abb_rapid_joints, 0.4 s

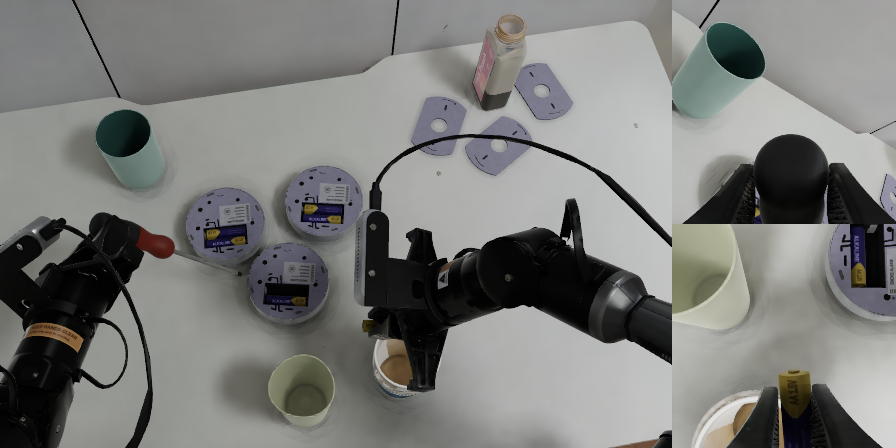R joints 34 83 -45 32 38 -68, 216 -71 150, 11 48 -87, 98 -22 0, 12. L joints -15 75 -23 6 -26 -50, 344 198 212, 88 -28 -39, 4 -77 64, 29. Camera 7 18 941, 39 -7 -92, -19 -98 0
T_ROB_R: MoveAbsJ [33.6,83.3,-44.5,31.5,37.7,-67.6], vmax, fine, tool0;
T_ROB_R: g_MoveTo 12.3;
T_ROB_L: MoveAbsJ [-15.0,75.1,-22.8,5.9,-26.4,-49.8], vmax, fine, tool0;
T_ROB_L: g_MoveTo 29.1;

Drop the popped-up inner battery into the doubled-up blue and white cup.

T_ROB_R: MoveAbsJ [31.2,79.5,-37.6,36.2,36.4,-73.9], vmax, fine, tool0;
T_ROB_R: g_MoveTo 0.0;
T_ROB_L: g_MoveTo 9.5;
